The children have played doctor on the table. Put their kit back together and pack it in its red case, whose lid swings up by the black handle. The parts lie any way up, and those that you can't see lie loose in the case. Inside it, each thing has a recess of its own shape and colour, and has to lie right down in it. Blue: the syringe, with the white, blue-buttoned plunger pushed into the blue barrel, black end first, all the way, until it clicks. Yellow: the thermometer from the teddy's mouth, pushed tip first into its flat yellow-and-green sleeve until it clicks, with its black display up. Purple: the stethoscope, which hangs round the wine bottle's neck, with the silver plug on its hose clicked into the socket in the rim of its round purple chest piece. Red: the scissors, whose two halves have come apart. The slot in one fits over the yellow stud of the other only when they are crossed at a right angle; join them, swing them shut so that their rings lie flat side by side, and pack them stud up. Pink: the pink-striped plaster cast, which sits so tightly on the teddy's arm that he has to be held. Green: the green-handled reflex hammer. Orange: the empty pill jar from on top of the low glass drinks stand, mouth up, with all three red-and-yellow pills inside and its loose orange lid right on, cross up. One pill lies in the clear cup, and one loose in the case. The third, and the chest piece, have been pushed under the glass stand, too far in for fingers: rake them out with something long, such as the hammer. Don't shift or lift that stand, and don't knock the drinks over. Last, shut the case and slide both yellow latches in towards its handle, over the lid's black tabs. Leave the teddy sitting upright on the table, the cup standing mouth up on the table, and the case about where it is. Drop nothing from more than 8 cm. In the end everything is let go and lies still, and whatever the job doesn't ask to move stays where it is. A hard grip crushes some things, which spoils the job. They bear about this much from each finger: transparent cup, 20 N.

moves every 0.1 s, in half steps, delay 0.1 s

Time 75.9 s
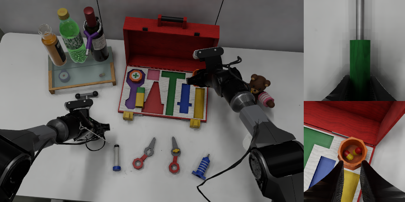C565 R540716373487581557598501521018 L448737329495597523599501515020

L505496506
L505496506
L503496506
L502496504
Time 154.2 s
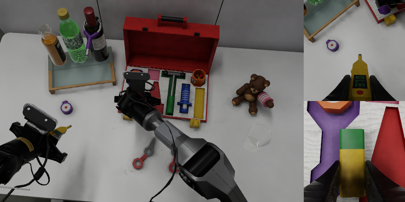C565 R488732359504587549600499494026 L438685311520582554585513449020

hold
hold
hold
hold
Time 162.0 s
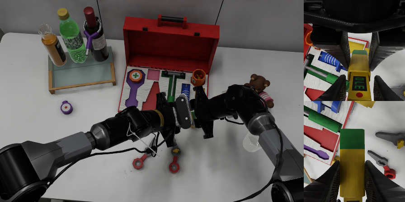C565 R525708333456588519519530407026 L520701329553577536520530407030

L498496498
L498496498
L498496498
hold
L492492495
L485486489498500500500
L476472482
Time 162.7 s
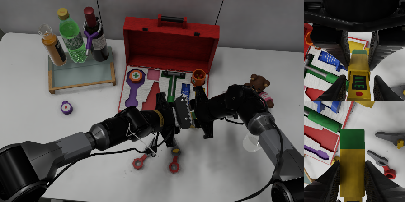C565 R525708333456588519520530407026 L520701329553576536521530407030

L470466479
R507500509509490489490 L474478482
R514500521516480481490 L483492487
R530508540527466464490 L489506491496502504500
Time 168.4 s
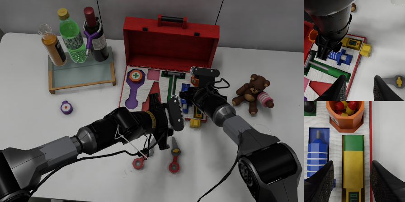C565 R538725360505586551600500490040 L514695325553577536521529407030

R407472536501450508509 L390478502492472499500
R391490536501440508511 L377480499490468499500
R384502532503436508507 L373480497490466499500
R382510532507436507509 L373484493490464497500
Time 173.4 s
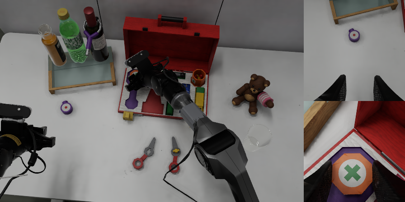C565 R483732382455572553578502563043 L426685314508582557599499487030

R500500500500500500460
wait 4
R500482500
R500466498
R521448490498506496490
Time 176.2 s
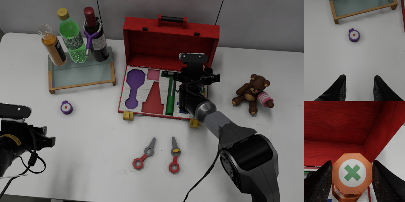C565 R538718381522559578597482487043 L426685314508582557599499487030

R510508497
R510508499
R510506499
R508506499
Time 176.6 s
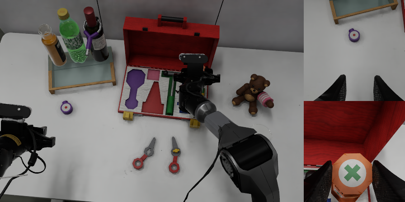C565 R538719381522559578597481487043 L426685314508582557599499487030

R506504499
hold
hold
hold
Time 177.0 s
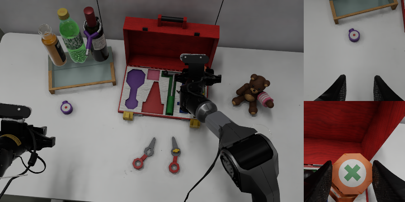C565 R539719381522559578597481487043 L426685314508582557599499487030

R500502500
R502504498
R502506498502500500490
R502506498
R502506500
R500508500
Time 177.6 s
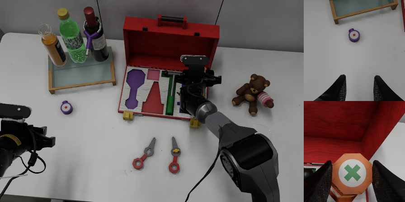C565 R539720380523558578597481487043 L426685314508582557599499487030

R500508502
R500510500
R502506500
hold
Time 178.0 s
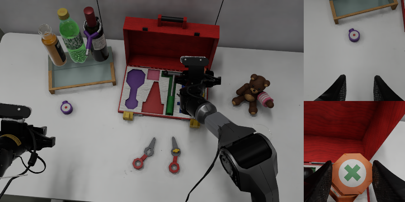C565 R539722381522558578597481487043 L426685314508582557599499487030

R496502498
R490502495
R488502495
R487502493
R490502495
R490502495
R494502497497500506490
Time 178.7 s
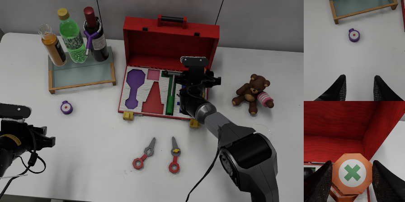C565 R539722380523558578597481486043 L426685314508582557599499487030

R496504498493500515490
R496504498492500519490
R494506501490498523490
R492506501490498523490
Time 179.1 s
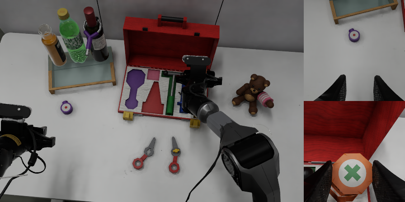C565 R540722380520561577598486486043 L426685314508582557599499487030

R494508499490498523490
R498508498490500521490
R500510500490500521490
R500508500491500515490
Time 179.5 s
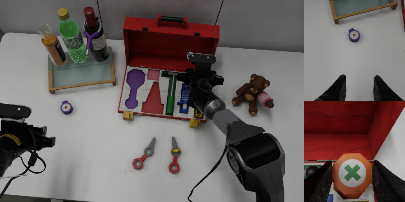C565 R539723380512567573599497487043 L426685314508582557599499487030

R500506500495500508490
R500504500
R500504500
R500504500498500500515
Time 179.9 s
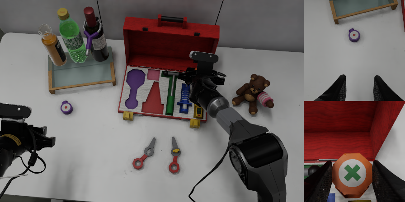C565 R539723381509569572599501487043 L426685314508582557599499487030

R500504500498500500515
R500504500498500500514
hold
R498494502
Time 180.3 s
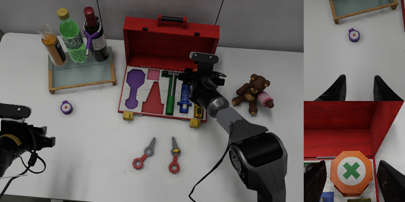C565 R539725380509570571599501487057 L426685314508582557599499487030

R498492502
R498494502
R498494502
R498496502
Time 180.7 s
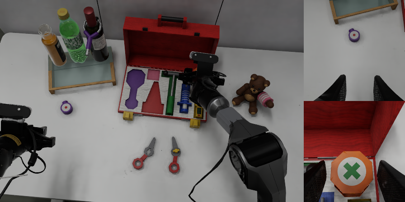C565 R539724380509570571599501487057 L426685314508582557599499487030

hold
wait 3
R500492498
R500486498
R500478498
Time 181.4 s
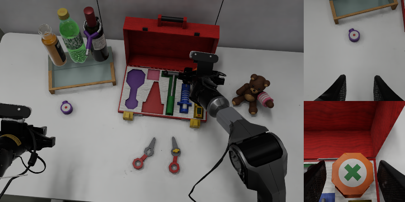C565 R539724380508570571599501487057 L426685314508582557599499487030

R500470500
R500452500
R498440500
R498452500
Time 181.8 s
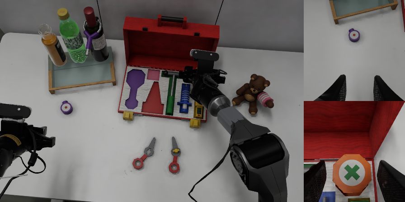C565 R539721380509571570599501487057 L426685314508582557599499487030

R500468500
R500484500
R500490500
R500490500
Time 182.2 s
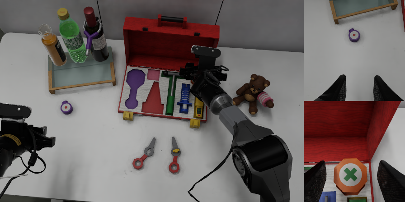C565 R540717380509571570599501486057 L426685314508582557599499487030

R500490500
R500492500
R500494500
hold
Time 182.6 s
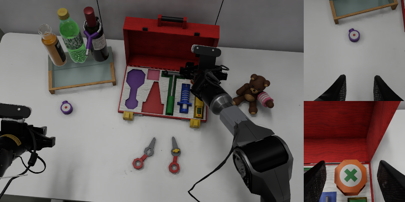C565 R540716380509570571599501486057 L426685314508582557599499487030

hold
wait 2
L525502510501508494500
L550506522503516488500
L585508531506524479500
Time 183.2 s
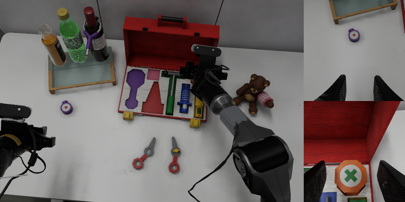C565 R540715380509570571599501486057 L427685314509582557599499486030

L612512536508530473500
L625516531507530469505
L629524525507528469505
L628532513505524469506
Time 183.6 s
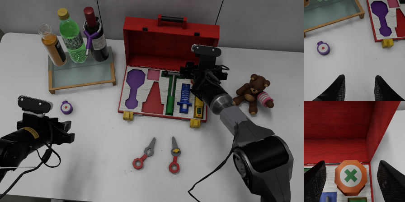C565 R540715380509570571599501486057 L444687320529577557594486470033

L627536507503522470500
L620546498502516474506
L616550492502512476500
L603564483500504482506
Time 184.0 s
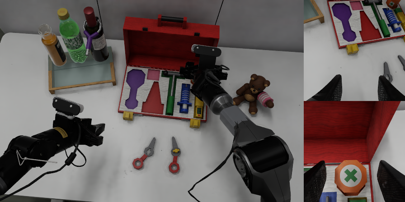C565 R540715380509570571599501486057 L465694320547571552587473458040

L592574478501498488500
L574574477504494496507
L547562482504490504505
L536570481507488513500
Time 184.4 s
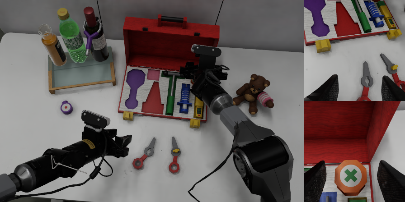C565 R540715380509570571599501486057 L480705316553568551584467456048

L536586477512484527500
L542600470515484537500
L538588473519486538500
L538568477521488532500
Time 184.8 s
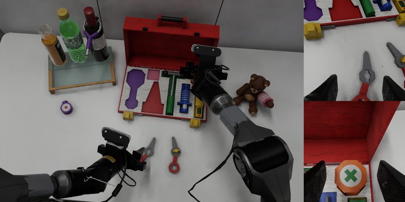C565 R540715380509570571599501486057 L488719312540572557590482459049

L530546481518490525500
L523532486514492519500
L509516493509494511500
L502506498505496506500
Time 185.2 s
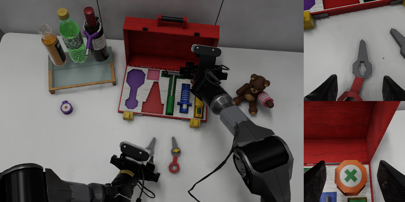C565 R540715380509570571599501486057 L493728308528571564593498462049

hold
hold
hold
L507512509504502500500
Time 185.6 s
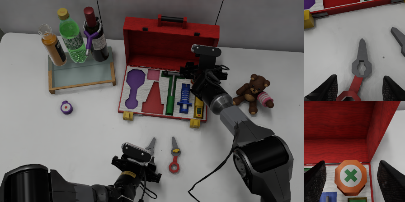C565 R540715380509570571599501486057 L494728308526571565593499463049

L514522519
L516524521
L514520523
L512518521
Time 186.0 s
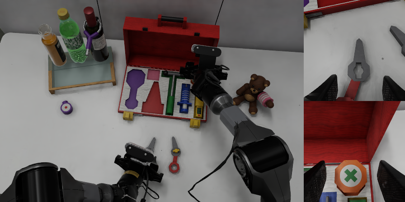C565 R540715380509570571599501486057 L496732310527571566592501461049

L510516519
L505510514
L503510512
L503510512
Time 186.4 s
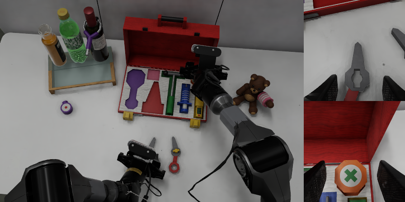C565 R540715380509570571599501486057 L497734312527570566592501462049

L505512514
L505510510
L505510510
L503510510
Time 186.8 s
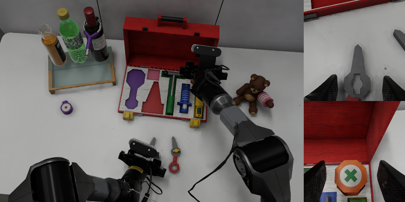C565 R540715380509570571599501486057 L498735314527570566592501462049

L503508508
L500504504
hold
hold
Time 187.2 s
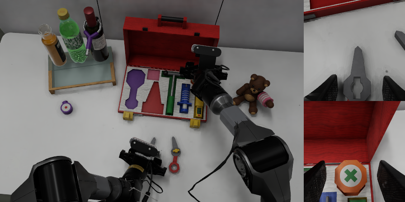C565 R540715380509570571599501486057 L498736315527570566592501462049

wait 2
L500502498498502498460
L500502498498502498460
L500502498498502500465
L498502498498500500471
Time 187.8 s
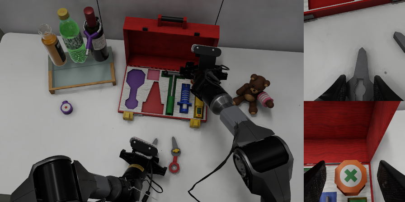C565 R540715380509570571599501486057 L499736315528570566592500461030

L496502498500500500471
L496502498500500500471
L496502498
L496502498
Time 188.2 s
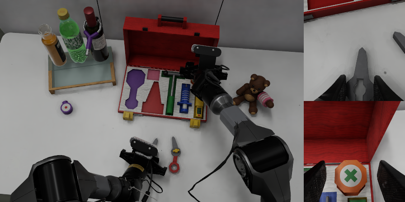C565 R540715380509570571599501486057 L499736315528570566592500461030

L498502498
L496502498
L496502500
L496502500
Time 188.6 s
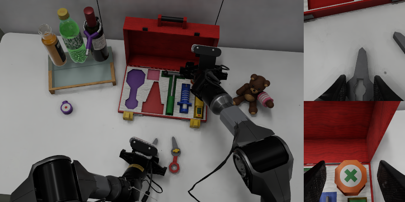C565 R540715380509570571599501486057 L498736315528570566592499461030

hold
hold
R508488479497510512500 L498484498
R517476460494518523500 L498466498
R522462428490532541500 L518444498491498489490
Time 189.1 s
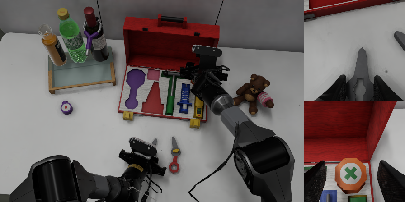C565 R540714379508571570599504484057 L498736315528570566592499462030

R526454407484540552500 L540426499482496475490
R525452391481546560500 L570420494468494455490
R518454388481546562500 L590416492459490441490
R506460385479544564495 L595414488452490434490
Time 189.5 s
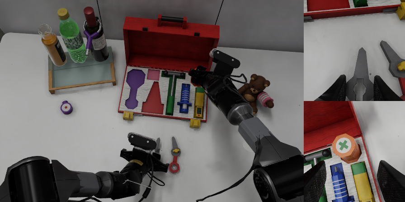C565 R543705364502577563589528463057 L502728313535574557593482467030

R498462384479542564495 L593412486448490432490
R490464382480540566495 L585414487442488435490
R484462383482538566500 L581414487440488439490
R476462386482536568500 L573420490439488443490
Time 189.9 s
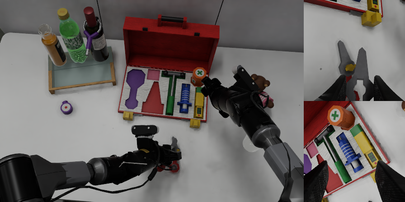C565 R543697344487582556563551441052 L514718311556574538582445487030

R470462386482534568500 L565424490435488447490
R464460389482532570500 L556430493430486452490
R460458391484530572500 L548436494428488458490
R459456395484528574500 L538442497428490462490
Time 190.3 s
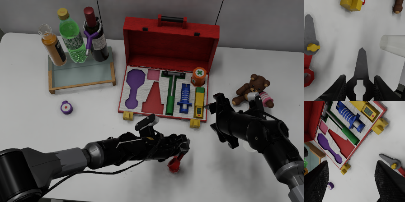C565 R538690325466578553529562427052 L523710309572568518564426521030

R457454397484526574500 L532446499427490464490
R457450403486524575500 L526436502425492464490
R458448407488522575500 L524426502425492464490
R465454423490518567500 L518414502433496466490
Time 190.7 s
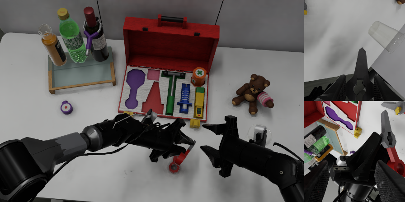C565 R532681307445563555491561421052 L526705309581558497549434557030

R470458436491516559500 L514410501443500469490
R480470456494512545500 L510416501459504471490
R485478469495508535500 L508424501470504477490
R493488485496506520500 L508444501484504483490
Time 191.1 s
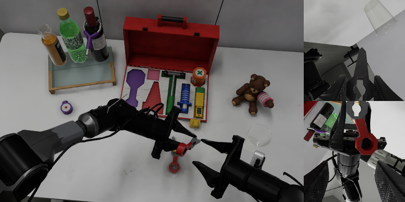C565 R527675297433545559467553422052 L526695309588544484539450577030

R497494494497504510500 L510458501495504488490
R500500500496502504500 L510470503501502490490
L510472503503502492490
L510474503503502492490
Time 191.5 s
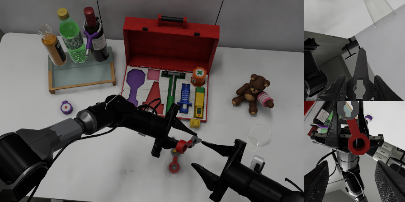C565 R527673295431541560463551422052 L526692309590540481538453580030

L508474503503502492490
L506478503503502494490
L504486502
L502492500
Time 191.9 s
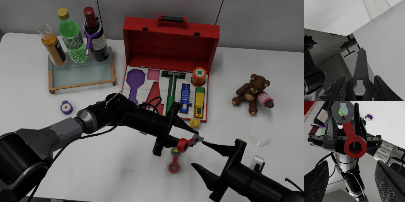C565 R527673295431541560462550422052 L527690309590538481537452580030

hold
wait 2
R485510509502498500500
R475520516504496500500
R476520520504496498500
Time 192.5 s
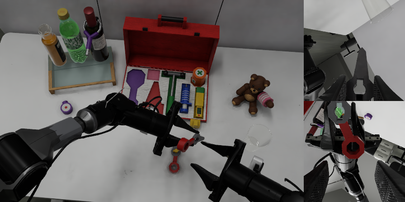C565 R526674295430540559462549422052 L527690309591538481537452579030

R480520524504498496500
R480518522
R482518520
R487514515
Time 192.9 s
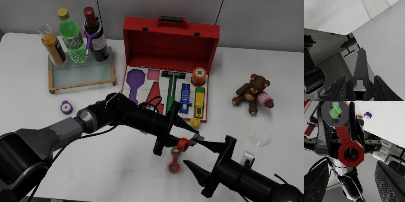C565 R522676298429540558463550422052 L527690309591538481537452579030

R489512513
R489512513
R487512513
R491510513
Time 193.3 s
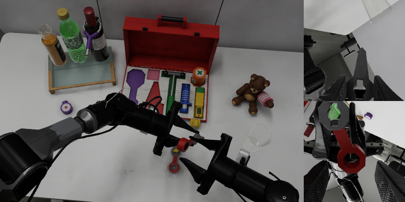C565 R520677300429540559463550422052 L527690309591538481537452579030

R491510511
R489510511
R491508509
R495506506
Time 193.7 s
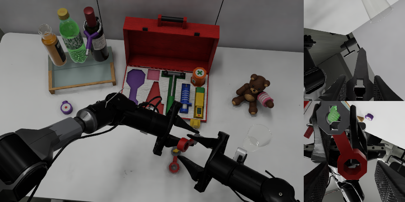C565 R519678301430540559463550422052 L527689309591538481537451579030

R498504504
R498504504
R498504504
R498504504
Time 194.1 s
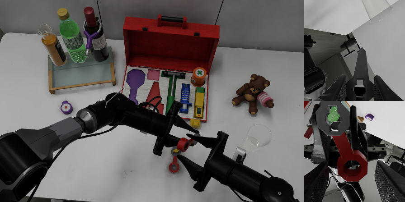C565 R519679302430540559463550422052 L527689309591538481537451579030

R498502502504498498460
R498500502504500498460
R498500502502500500463
R500500500500500500469
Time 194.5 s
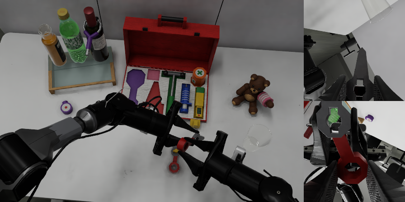C565 R519679302430540559463551422032 L527689309591538481537451579030

R500500500500500500469
R500500500500500500469
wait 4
L502500500498500500514
L502500500498500500511
L500500500498500500509
